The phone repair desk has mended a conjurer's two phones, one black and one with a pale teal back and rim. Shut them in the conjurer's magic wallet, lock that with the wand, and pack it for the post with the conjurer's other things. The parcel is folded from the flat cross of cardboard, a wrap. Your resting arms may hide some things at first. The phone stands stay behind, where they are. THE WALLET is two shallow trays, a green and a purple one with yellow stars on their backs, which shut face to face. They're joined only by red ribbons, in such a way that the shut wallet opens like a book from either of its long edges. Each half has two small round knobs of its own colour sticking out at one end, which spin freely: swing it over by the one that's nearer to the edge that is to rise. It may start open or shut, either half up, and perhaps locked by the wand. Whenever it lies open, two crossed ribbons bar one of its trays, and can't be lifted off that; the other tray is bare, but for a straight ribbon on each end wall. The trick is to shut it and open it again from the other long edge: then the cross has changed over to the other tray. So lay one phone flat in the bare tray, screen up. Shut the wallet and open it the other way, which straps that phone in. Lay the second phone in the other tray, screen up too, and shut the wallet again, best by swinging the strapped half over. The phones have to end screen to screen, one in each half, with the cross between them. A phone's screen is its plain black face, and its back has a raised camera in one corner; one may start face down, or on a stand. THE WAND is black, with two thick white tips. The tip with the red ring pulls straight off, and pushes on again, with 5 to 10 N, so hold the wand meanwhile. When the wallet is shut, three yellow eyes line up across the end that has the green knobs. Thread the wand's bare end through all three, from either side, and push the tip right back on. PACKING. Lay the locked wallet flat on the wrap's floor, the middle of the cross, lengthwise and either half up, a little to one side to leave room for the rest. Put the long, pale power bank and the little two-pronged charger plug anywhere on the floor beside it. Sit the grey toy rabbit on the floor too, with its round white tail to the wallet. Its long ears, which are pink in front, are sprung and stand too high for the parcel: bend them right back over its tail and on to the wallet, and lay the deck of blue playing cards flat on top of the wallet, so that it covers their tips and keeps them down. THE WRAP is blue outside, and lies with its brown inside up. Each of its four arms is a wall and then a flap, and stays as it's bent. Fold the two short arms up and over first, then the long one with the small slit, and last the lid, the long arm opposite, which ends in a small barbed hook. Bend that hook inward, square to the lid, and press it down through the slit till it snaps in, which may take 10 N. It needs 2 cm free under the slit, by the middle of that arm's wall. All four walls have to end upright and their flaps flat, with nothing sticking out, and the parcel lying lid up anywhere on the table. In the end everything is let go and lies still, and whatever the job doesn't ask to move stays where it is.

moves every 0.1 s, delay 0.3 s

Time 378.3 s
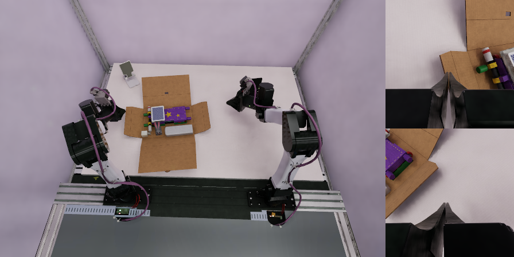C561 R545711407420526554559522578000 L416717398534536587591465478000

R479512482507485504500 L498499482517512506500
R481511483506486503500 L498500484514511506500
R484510484504488503500 L498499486512509505500
R488508487503490502500 L500497490510508505500
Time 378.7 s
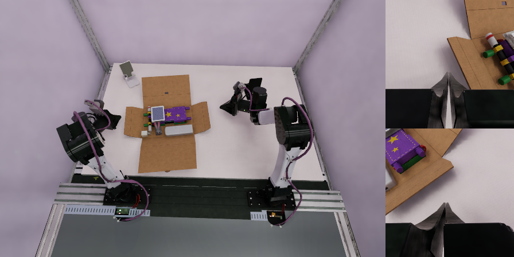C561 R538717404412520542546520587000 L412720392539524589590472468000

R490507488502492502500 L501498491508507504500
R490507487502492502500 L502501491506506503500
R490508487501492502500 L501504489505506502500
R490510486501492501500 L500506488505505501500
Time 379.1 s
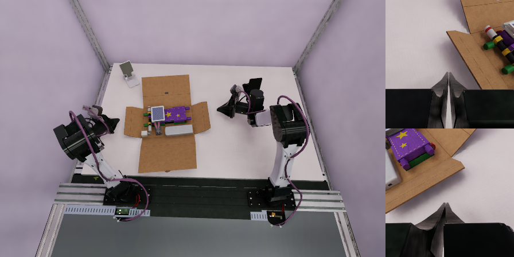C561 R534719402408516536539517591000 L410721389542517589590478462000

R490511486500492501500 L500505489504505501500
R492509487500493501500 L501503491504505501500
R493508488500494501500 L502499494503504501500
R495506489499495500500 L502499495503504501500
